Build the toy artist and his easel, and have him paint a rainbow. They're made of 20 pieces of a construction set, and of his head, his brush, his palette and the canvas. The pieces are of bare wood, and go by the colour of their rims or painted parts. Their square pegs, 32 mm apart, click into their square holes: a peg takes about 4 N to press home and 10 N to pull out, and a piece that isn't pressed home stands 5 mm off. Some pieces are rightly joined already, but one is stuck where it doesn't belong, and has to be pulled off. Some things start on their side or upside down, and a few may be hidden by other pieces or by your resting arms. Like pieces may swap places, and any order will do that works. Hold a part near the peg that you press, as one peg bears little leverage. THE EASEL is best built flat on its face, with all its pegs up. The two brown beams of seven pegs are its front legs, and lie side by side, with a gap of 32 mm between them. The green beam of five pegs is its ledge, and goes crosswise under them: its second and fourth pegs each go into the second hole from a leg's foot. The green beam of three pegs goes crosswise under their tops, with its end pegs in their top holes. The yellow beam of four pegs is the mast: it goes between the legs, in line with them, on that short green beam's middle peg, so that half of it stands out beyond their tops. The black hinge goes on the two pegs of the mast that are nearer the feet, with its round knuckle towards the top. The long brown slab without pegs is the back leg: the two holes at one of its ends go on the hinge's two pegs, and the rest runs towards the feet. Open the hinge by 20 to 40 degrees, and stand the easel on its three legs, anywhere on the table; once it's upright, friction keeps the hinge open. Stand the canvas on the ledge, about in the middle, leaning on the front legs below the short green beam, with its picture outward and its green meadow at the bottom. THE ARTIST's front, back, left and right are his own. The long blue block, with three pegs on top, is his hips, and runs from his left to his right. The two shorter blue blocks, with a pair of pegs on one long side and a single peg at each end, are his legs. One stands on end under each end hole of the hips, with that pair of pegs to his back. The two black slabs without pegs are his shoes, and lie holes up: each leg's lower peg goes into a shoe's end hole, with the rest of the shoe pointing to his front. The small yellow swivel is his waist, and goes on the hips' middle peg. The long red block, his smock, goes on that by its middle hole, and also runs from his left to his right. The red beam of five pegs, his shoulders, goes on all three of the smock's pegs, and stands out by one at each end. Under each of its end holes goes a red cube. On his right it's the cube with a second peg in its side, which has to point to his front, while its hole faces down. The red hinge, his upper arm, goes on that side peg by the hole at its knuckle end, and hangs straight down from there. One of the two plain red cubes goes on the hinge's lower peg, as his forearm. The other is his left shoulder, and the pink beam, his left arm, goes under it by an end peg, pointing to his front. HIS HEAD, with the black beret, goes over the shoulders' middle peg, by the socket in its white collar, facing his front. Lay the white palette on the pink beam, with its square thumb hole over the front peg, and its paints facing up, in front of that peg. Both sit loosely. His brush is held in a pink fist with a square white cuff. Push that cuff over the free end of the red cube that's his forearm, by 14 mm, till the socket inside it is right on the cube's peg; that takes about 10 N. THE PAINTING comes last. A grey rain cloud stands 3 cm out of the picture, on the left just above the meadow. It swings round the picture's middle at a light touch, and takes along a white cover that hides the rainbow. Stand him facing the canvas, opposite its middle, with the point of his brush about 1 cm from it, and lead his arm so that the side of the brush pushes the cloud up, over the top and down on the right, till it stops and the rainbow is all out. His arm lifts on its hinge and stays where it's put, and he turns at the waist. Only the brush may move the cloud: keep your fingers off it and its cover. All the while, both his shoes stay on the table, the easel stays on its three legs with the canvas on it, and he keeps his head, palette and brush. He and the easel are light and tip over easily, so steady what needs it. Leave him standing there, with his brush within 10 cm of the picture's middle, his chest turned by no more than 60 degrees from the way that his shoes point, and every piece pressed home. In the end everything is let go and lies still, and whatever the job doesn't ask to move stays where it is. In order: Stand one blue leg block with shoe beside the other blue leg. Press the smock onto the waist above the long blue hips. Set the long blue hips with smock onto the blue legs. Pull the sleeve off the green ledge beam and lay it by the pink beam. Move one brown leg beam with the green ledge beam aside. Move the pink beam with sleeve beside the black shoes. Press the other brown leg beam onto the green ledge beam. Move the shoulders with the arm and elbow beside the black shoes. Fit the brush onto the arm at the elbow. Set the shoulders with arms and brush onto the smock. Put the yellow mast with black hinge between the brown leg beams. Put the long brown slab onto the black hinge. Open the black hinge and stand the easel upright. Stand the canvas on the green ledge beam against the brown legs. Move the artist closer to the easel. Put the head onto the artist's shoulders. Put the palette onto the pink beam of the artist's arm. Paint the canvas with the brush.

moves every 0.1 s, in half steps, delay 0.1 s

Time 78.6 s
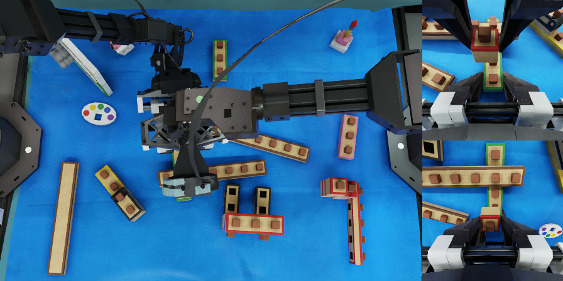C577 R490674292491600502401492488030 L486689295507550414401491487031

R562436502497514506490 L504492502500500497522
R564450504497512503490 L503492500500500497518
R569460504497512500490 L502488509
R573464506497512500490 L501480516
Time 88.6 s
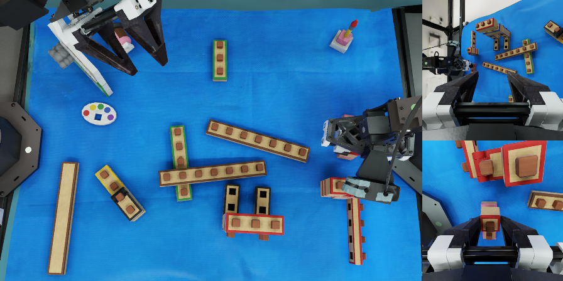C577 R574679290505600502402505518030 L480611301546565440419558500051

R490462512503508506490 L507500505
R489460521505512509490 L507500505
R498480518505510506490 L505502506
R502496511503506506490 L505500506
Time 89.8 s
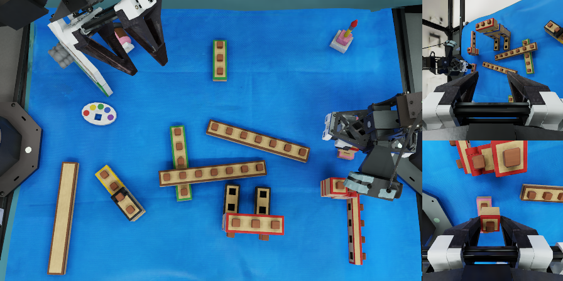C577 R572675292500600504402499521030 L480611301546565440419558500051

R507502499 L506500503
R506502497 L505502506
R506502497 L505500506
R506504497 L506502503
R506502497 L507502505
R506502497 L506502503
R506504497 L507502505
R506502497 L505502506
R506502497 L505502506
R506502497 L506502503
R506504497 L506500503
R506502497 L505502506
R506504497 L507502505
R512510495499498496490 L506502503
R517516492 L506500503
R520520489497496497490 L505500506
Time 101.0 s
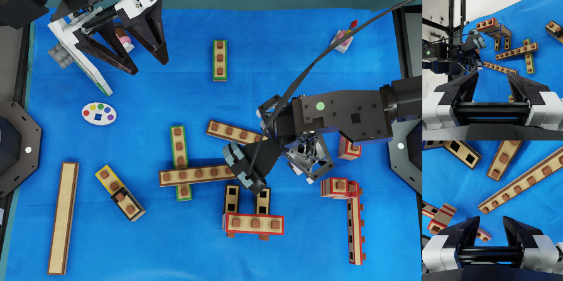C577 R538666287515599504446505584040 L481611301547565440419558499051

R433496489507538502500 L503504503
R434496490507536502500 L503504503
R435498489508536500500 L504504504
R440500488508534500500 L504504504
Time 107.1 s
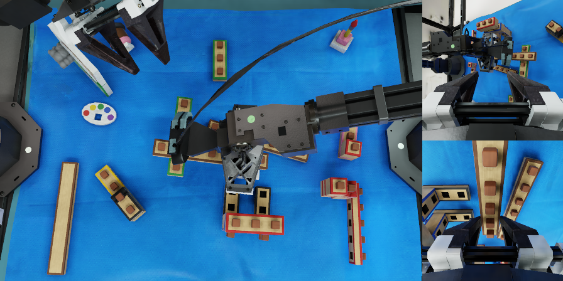C577 R518673284516599499512499599031 L481612301547564440419558498051

R482498536501546507490
R486502538503546506490
R487500539501546507490
R487502539500546506490
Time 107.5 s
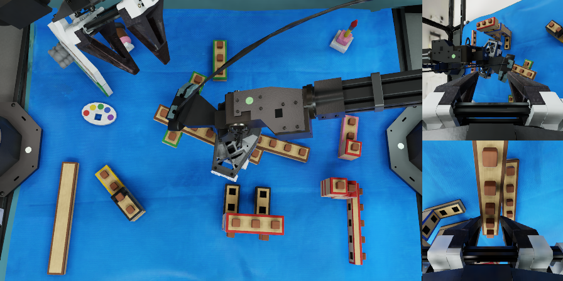C577 R516674289512599496539499592031 L481612301547564440419558498051

R491504541501546504490
R493506542500546503490
R493506539500546503490
R494506541500546503490
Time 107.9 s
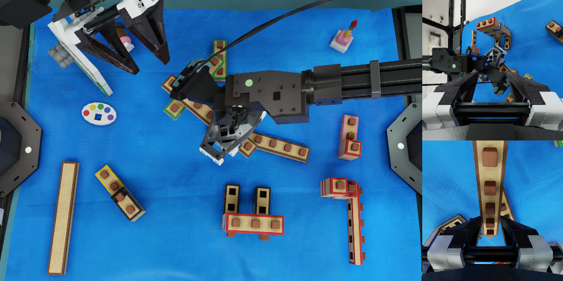C577 R514675295508599494564500577031 L481612301547564440419558498051

R494506541500546503490
R495504542500544503490
R495504542500546503490
R495504542500546503490
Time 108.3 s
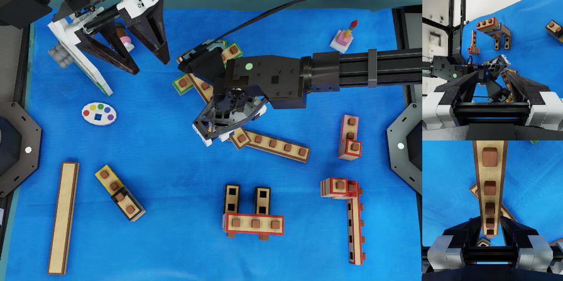C577 R512675301505600492582501557031 L481612301547564440419558498051

R495502542500546506490
R495502542500546503490
R497502544500544503490
R497502544500544503490
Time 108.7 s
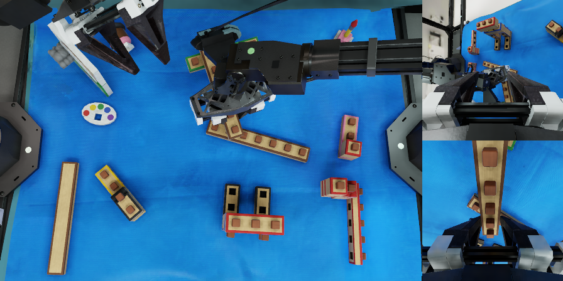C577 R511676307500600490595503531031 L481612301547564440419558498051

R495502545498544504490
R498502545498546504490
R498500548498546504490
R500500544498546504490
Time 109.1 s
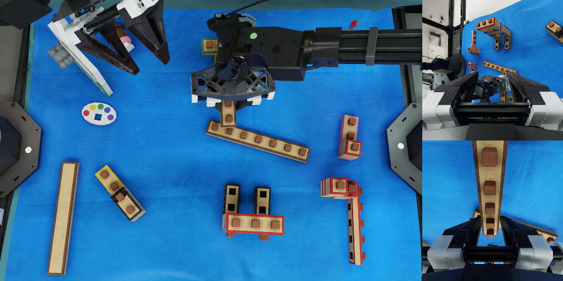C577 R510676313496599490600505504031 L481612301547564440419558498051

R501502545497546503490
R501502545497546503490
R504504545497546503490
R502502547497544503490
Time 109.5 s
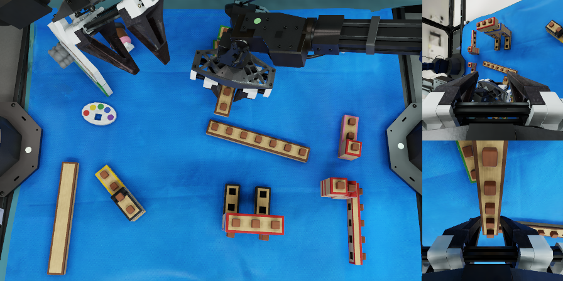C577 R509677319491599490597506476031 L481612301547564440419558498051

R504504545497544503490
R505502547497546503490
R505502547497546503490
R505502547497546503490
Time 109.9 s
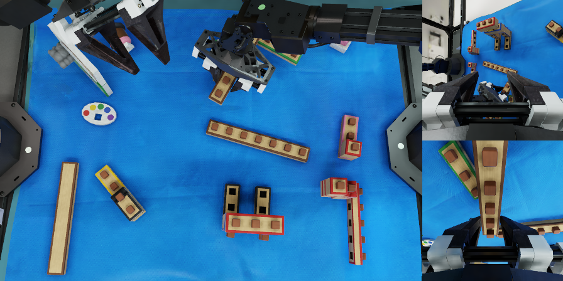C577 R509677326487599491586507450031 L481612301547564440419558498051

R508504547497544503490
R509502548496546504490
R509504548496546504490
R511504547496546501490
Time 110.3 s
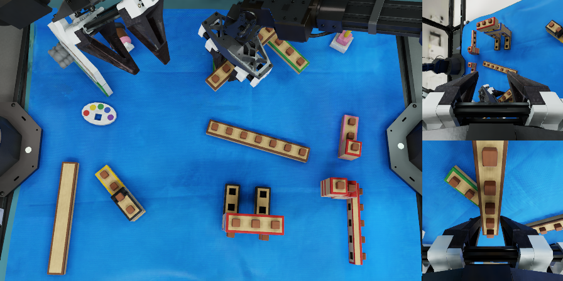C577 R509677333482598493569507428031 L481612301547564440419558498051

R512506546494546503490
R511502544494544503490
R512502549494544503490
R515504549494546503490
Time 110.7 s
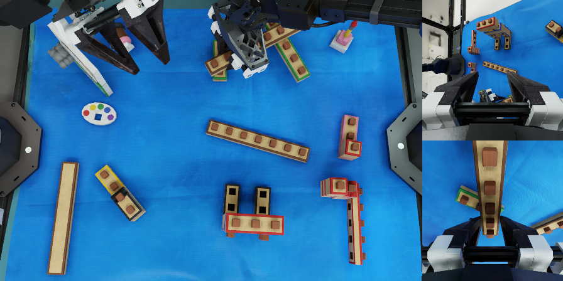C577 R510678340479598495546505411031 L481612301547564440419558498051

R512500546496542504490
R512502543496538504490
R513502534497530503490
R513502529497526503490
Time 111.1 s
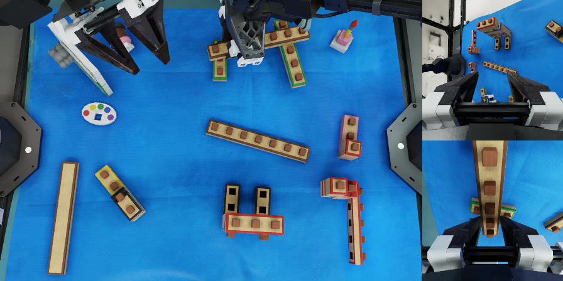C577 R511678346475597497523503403031 L481612301547564440419558498051

R513504523496522501490
R512502525496520501490
R513504523497520500490
R512502525499520501490
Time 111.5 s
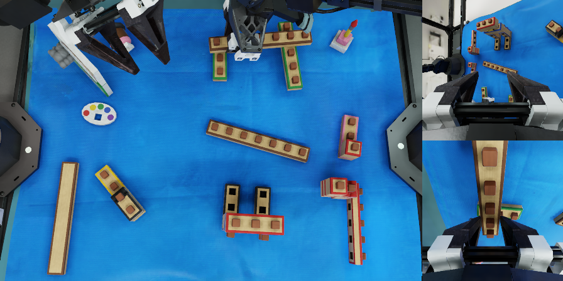C577 R512678349474597498510501401031 L481612301547564440419558498051

R511502520499516501490
R511502515499510499490
R512502513499506499490
R508500509
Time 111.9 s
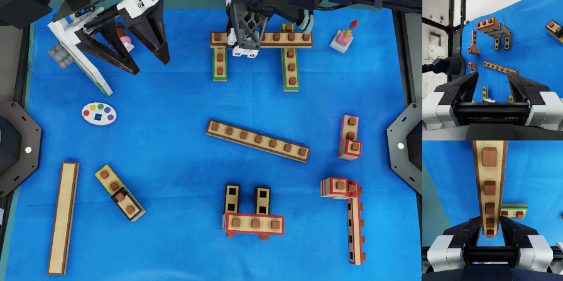C577 R513678351473596499503500400031 L481612301547564440419558498051

R508498509
R508502509
R508498509
R507498507
R507500507
R508500509
R507498510
R507498507
R507498507
R507498507
R507498507
R508498509
R505500506
R504498504
hold
